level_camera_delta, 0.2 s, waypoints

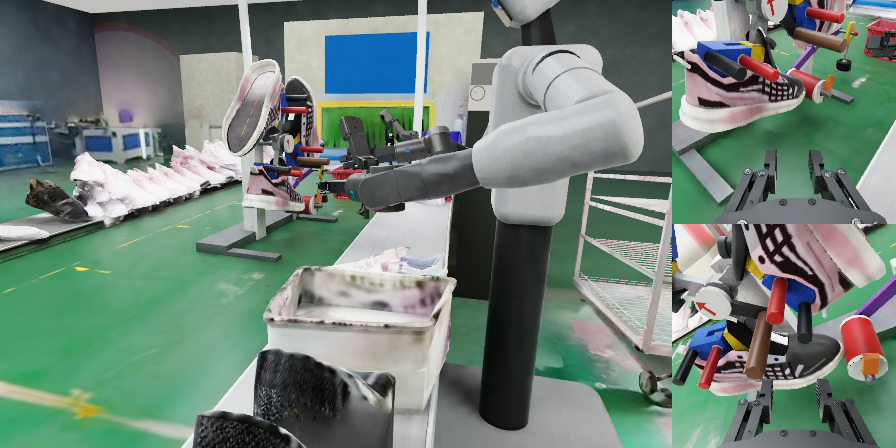R 28 138 1225, -97 21 14, 23 52 82, 36. L -15 164 983, -41 14 90, 91 0 41, 27. Camera 328, 0 25 97, 100 -1 0

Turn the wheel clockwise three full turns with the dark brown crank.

R513512516525506501501 L500500500500500500499
